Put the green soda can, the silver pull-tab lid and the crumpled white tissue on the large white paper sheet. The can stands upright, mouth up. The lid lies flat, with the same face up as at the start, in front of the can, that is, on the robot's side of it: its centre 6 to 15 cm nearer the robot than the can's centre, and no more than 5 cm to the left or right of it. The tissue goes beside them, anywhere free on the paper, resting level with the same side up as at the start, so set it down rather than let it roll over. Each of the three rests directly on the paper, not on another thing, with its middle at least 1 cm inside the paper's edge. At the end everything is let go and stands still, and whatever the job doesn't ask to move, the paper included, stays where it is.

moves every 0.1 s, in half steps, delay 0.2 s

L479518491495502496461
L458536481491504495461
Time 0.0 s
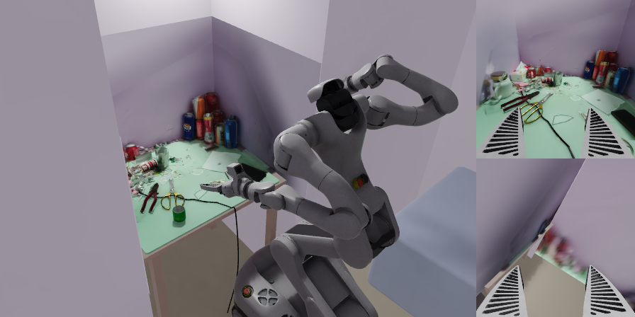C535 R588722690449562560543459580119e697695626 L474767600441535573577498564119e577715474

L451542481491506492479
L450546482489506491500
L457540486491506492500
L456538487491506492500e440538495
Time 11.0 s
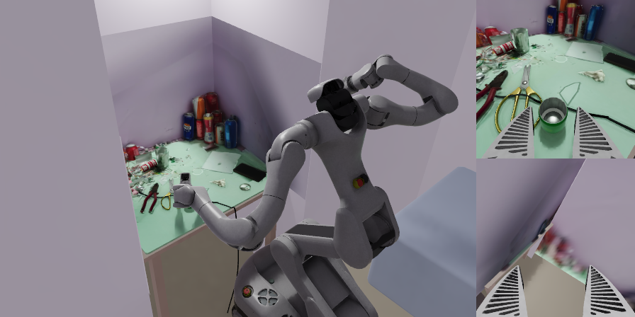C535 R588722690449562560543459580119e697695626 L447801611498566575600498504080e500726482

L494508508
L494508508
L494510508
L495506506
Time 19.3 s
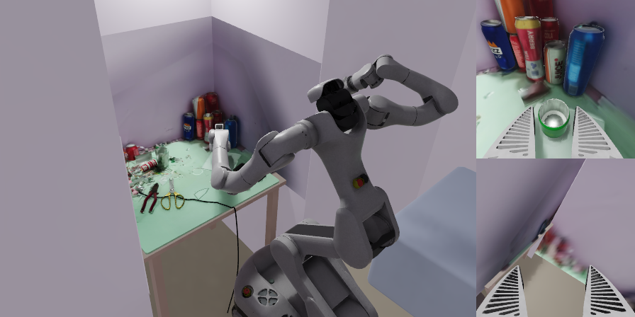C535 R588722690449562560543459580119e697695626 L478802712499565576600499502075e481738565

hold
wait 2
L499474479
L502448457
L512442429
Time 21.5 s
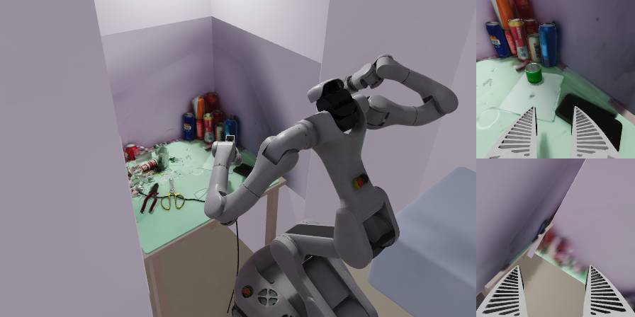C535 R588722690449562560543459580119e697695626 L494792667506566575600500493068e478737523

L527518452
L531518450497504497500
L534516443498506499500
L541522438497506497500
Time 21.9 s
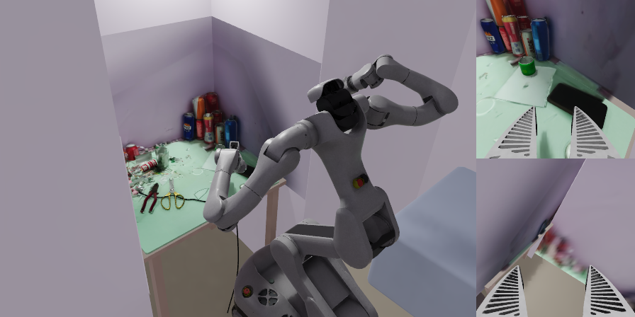C535 R588722690449562560543459580119e697695626 L499794657508566575599500489068e478731512

L531520450
L523516459498504499500
L519514464
L518514468
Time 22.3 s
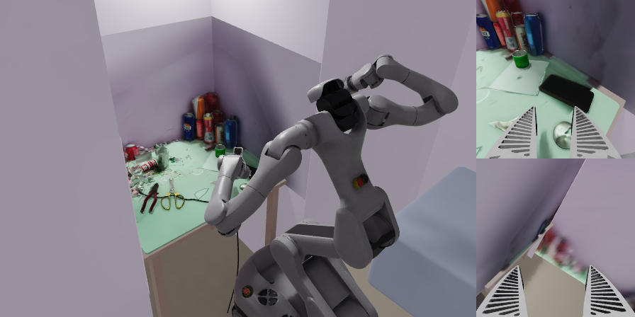C535 R588722690449562560543459580119e697695626 L504796648511566574599499486068e480727504

L519510474497504500500
L514508480
L508506484
L509504486
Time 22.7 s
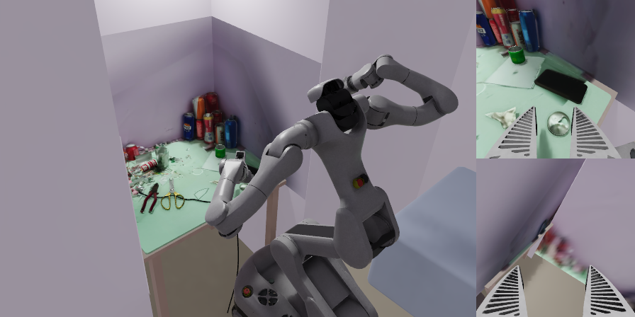C535 R588722690449562560543459580119e697695626 L507798643512567573599499485068e481723499

L510504488
L507504488
L507504488
L508504491
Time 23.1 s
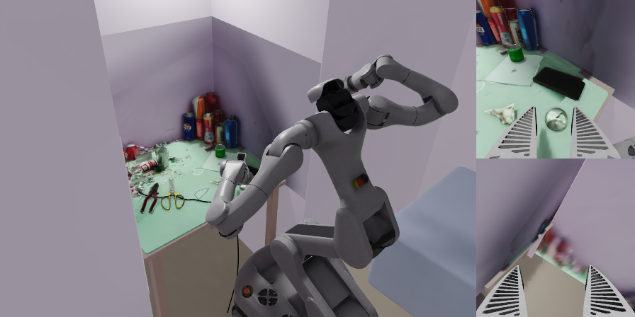C535 R588722690449562560543459580119e697695626 L508798640512567573599500484068e482721498

L507502495
hold
hold
hold
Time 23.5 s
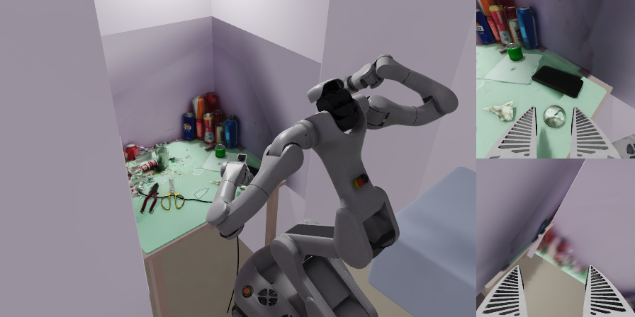C535 R588722690449562560543459580119e697695626 L509799639512567573599499484068e482721497

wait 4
L499518507
L500532513
L496530515
L497516513
L500516510
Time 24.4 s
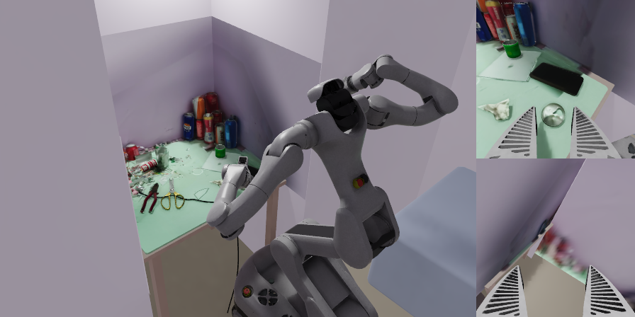C535 R588722690449562560543459580119e697695626 L509803640512567573599500484068e482723498

L501516508
L499514507
L499512507
L502512507
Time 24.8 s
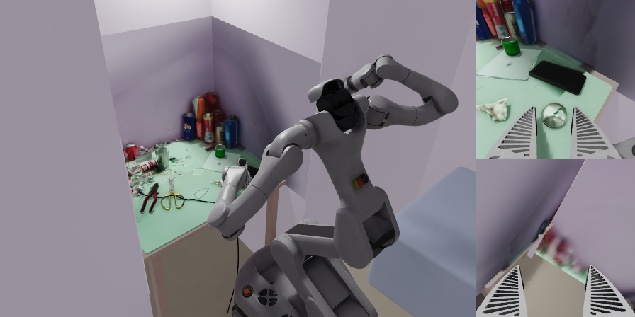C535 R588722690449562560543459580119e697695626 L509806641512567573599500484068e482725500

L502510507
L501510506
L501510506
L502506504
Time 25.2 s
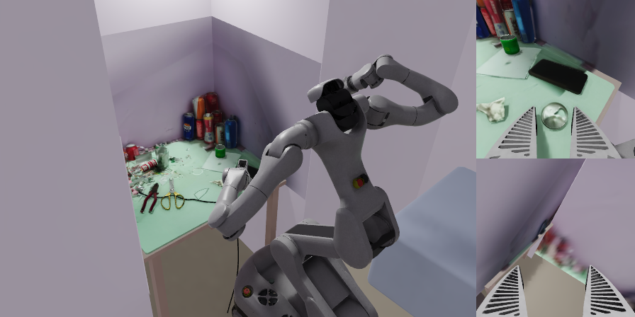C535 R588722690449562560543459580119e697695626 L509808642512567573599500484068e482727501

hold
hold
hold
hold
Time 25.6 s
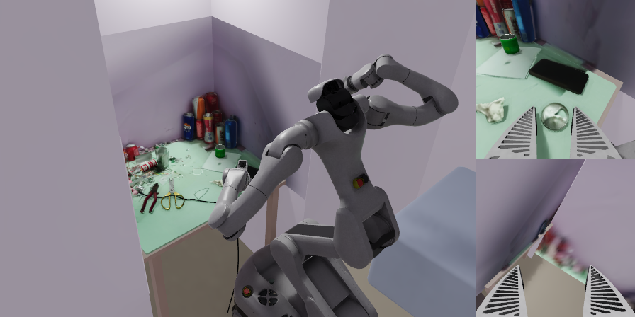C535 R588722690449562560543459580119e697695626 L509809643512567573599500484068e482727501

L501502498
hold
L501502498500502500495
L501502498500502500495
L500502497500500500490
L498502499500500500490
L498500499500500500490
L497500500500500500490
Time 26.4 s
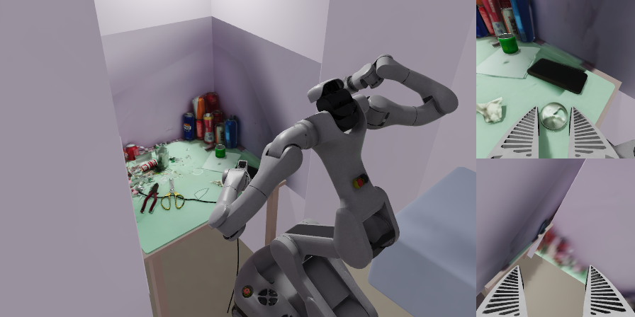C535 R588722690449562560543459580119e697695626 L510810643513567573599499483056e482727501

L499498502500500500490
L500500500500500500490
L500500500500500500495
L500500500500500500495
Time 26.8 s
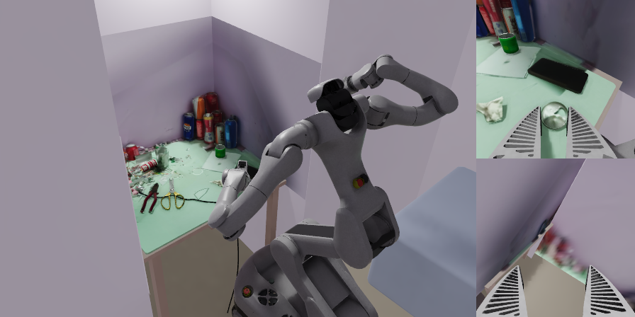C535 R588722690449562560543459580119e697695626 L509810643513567573599499483049e482727501

L500500500500500500495
L500500500500500500505
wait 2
L499472504
L496442507
L484436539500496500500
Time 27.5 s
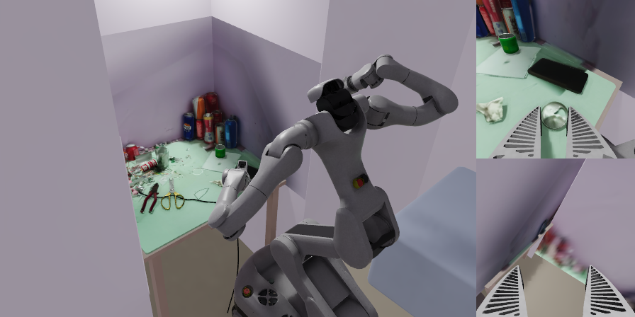C535 R588722690449562560543459580119e697695626 L509809643513567573599499484049e482727502

L471446567
L464456584502494501500
L460472583503494503500e489542574
L467482574503494500500
